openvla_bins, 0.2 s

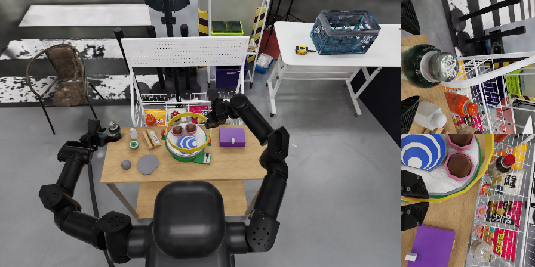R 53 -38 1300, -14 26 96, 97 -17 19, 4. L -501 -19 1426, 26 -33 91, 94 28 -17, 88. Camera 1361, 1 -55 -84

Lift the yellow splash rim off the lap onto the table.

149 134 117 128 129 128 0 128 128 128 128 128 128 239
